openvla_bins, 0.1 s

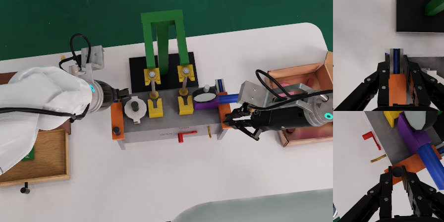R 161 22 824, -54 12 83, 31 -89 33, 16. L -138 -40 860, 8 -5 100, 99 -14 -8, 23. Camera 980, 0 -34 -94

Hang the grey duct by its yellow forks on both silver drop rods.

128 128 128 128 128 128 0 127 128 128 128 128 128 0
